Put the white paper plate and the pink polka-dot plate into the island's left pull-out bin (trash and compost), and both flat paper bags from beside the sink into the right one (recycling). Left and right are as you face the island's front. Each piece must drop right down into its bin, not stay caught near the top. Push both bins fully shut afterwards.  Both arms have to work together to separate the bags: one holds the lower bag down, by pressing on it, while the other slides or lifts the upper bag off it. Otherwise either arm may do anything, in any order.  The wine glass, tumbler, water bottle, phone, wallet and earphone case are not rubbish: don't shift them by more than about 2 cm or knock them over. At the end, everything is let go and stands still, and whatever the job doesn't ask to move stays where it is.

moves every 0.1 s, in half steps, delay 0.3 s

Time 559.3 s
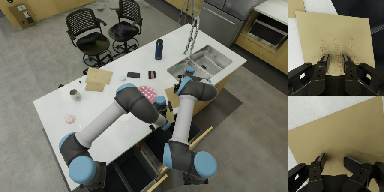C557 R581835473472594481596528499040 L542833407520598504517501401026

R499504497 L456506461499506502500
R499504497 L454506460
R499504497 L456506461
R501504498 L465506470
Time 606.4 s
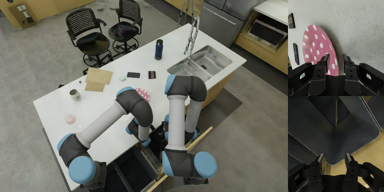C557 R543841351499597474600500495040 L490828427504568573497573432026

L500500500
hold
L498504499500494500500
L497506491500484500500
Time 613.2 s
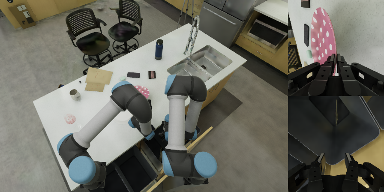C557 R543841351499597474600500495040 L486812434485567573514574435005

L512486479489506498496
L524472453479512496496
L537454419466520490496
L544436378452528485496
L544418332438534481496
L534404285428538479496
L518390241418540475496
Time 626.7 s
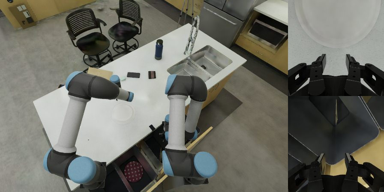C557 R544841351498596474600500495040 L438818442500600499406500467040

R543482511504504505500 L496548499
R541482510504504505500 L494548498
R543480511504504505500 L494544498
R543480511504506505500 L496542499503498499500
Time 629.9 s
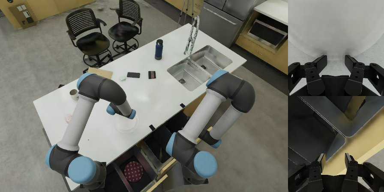C557 R584828357478597486596519479040 L446835417500600500406500466040

R545492496506508509500 L518494454
R547494495506508509500 L518494454
R545496494506508509500 L518494454
R546496492506508509500 L518494454
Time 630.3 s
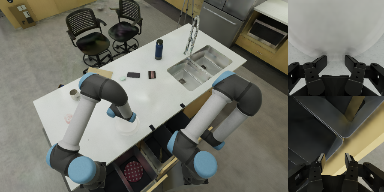C557 R589827356475596489595522476040 L448835411500600500406500466040

R546498492506508509500 L518494454
R547498490506508509500 L518494454
R547500490506508509500 L519496453
R547500490507508507500 L518496452
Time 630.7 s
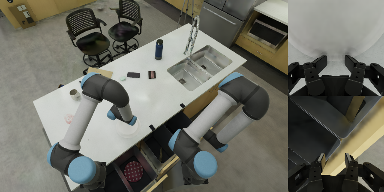C557 R595826355471595492593526474040 L450835406500600500406500466040

R545500489507508507500 L516496453
R545500489507510507500 L516496453
R545502486506510509500 L518494454
R543504485506510509500 L518494454
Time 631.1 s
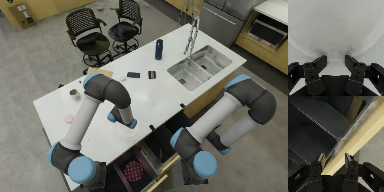C557 R600826354467594495591530471040 L452835400500600500406500466040

R543506485506510509500 L518494454
R543506483506510509500 L518494454
R541508481508510510500 L519494453
R541508481508510510500 L519496453
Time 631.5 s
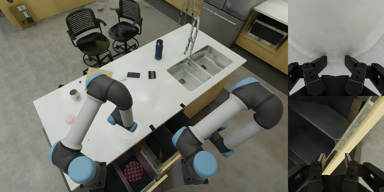C557 R605827352464593499589534469040 L454835395500600500406500466040

R539508480508508510500 L518496454
R538508482506508509500 L518496454
R538510482505508511500 L516496453
R538510482505510511500 L518498452
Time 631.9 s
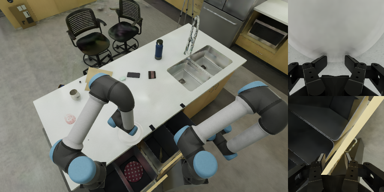C557 R610827350461592503586538466040 L456835389500600500406500466040

R538510482507510512500 L516498451
R537512481507510512500 L516500451
R535512483508510510500 L514500449
R535512483508510510500 L514500449
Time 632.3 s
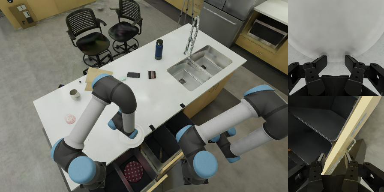C557 R615828348457590507583542464040 L459834384501600500406501466040

R535512483508510510500 L514500449
R535514483507512512500 L509500461
R535518483508512513500 L507502471
R534522484508514513500 L502502482
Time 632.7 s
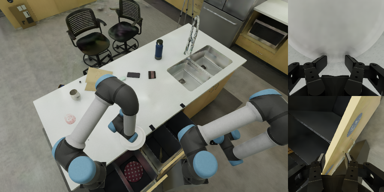C557 R619830346454588511580547462040 L461834379501600500406501466040

R533526486507514514500 L500502488
R527530489509514515500 L497490493
R523534491509514515500 L497478498
R519536493510514514500 L494466501
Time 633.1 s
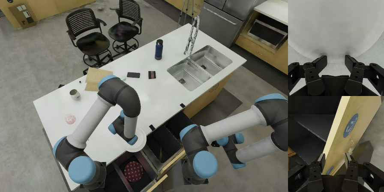C557 R624832344450585517575552459040 L462834375501600500406501466040

R516536494510514514500 L495456504
R515538495510514514500 L496450507
R512536496508514513500 L496448507
R508540498508514513500 L497448508
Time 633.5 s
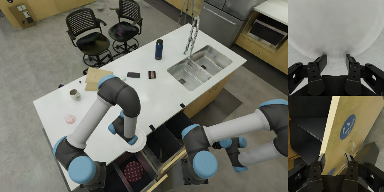C557 R627835342447581523570558457040 L462833375500600500406500466040

R504542501508514513500 L496448509
R503544502510514514500 L496446509
R501544503510514514500 L496446509
R499546504509514515500 L496446509
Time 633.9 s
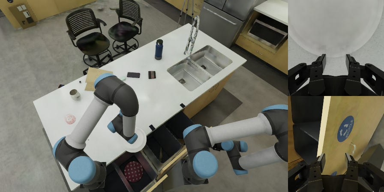C557 R629840342444578529564563455040 L461827375500600500406500466040

R499544504509512515500 L496446509
R498546506509512515500 L496458507
R497546505510514514500 L497470505
R496548507508514513500 L498480503
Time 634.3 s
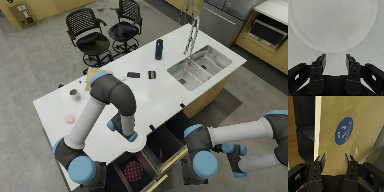C557 R629845342441573535558568454040 L461821376500600500406500466040

R496548507508514513500 L499488502
R496550507508514513500 L499492502
R496548507508514513500 L499494502
R496546507508512513500
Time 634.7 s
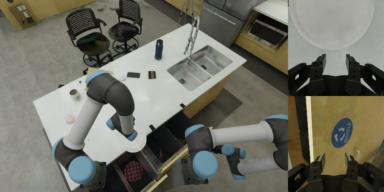C557 R629851343439568541551573454040 L461818377500600500406500466040

R494544506507510512500
R493542507508510510500
R494540506506508509500
R496538507504508508500
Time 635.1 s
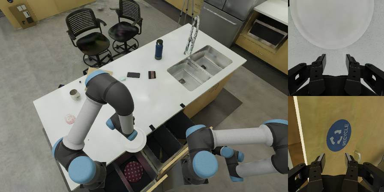C557 R628856343438564546545577454040 L461817377500600500406500466040

R496534507504506508500
R496532507504506505500
R497528505504506505500
R495526504504504505500
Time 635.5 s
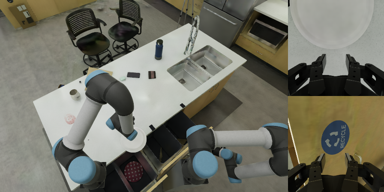C557 R628861344438560550540579454040 L461817377500600500406500466040

R495522504502504504500
R495520504
R498518503502504504500
R498514503
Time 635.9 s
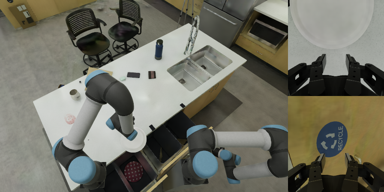C557 R627864345438558552537581455040 L461817377500600500406500466040

R498514503
R498512503
R498512503
R498512503
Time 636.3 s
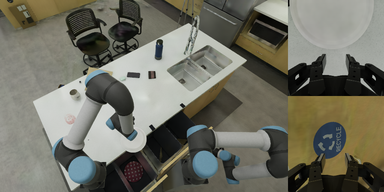C557 R627867345437557553536582455040 L461817377500600500406500466040

R496510502
R496510502
R496510502
R498510503
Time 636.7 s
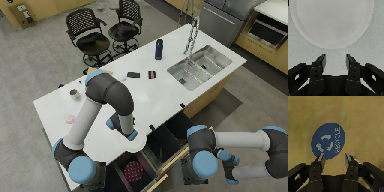C557 R627868345438557554535582455040 L461817377500600500406500466040

R498510503
R498510503
R498510503
R498510503
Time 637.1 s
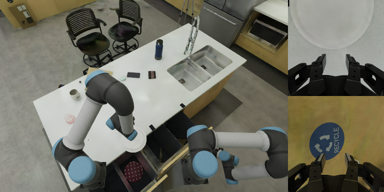C557 R627869345437556554535582455040 L461817377500600500406500466040

R498508503
R498508503
R498508503
R499506502
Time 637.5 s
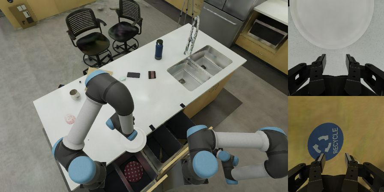C557 R627870346437556554535582455040 L461817377500600500406500466040

R499504502
hold
hold
hold
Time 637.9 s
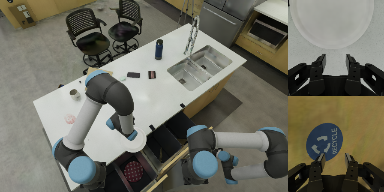C557 R627871346437556554535582455040 L461817377500600500406500466040

L506502492498502503500
L524510470494508508500
L548520438492520519500
L572530399489532531500
L588536364487546544500
L591538333490558556500
L585536314494568563500
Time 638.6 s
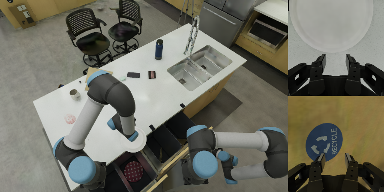C557 R626871346437556554535582455040 L463818374497600498405497469040

L572528308500574569500
L554518313507578569500
L539508329512578565500
L525498353516572559500
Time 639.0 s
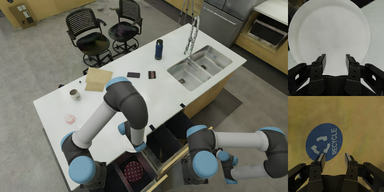C557 R626871346437556554535582455040 L475822356476597496403476491040

L515492383519562548500
L506492415515548536500
L499492447511532524500
L497496469507518514500
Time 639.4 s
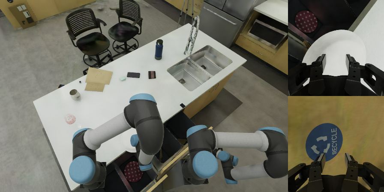C557 R626871346437556554535582455040 L481824335452587511415451519040

L495498485504510508500
L493498493502504504500
L494500498
L493500500
